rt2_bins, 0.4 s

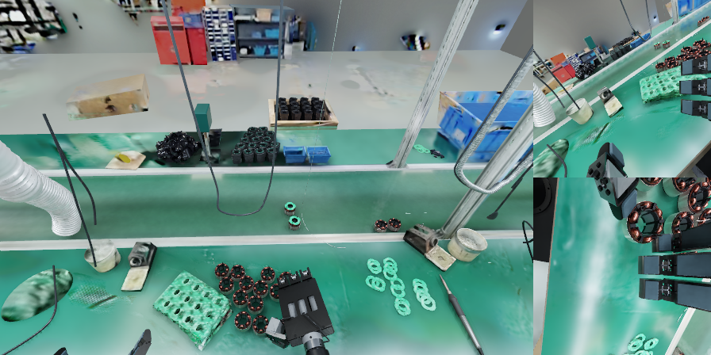R 309 -73 61, -10 -21 -97, -88 48 -1, 32, tips -110 -63 133, -115 -118 131, -76 -119 128, -52 -136 121. L 218 409 141, 89 29 -35, 30 -95 -3, 114, tips -111 41 144, -161 174 130, -136 197 130, -109 215 122. Base. Camera 41 2 816, 75 0 -66, 0 -100 0

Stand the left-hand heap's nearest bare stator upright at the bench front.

0 126 127 141 127 130 128 187 128 128 128 128 128 128 128 128 128 128 128 128 128 128 128 128 128 128 0 128 128 128 128 128 128 128 128 128 128 128 128 128 128 128
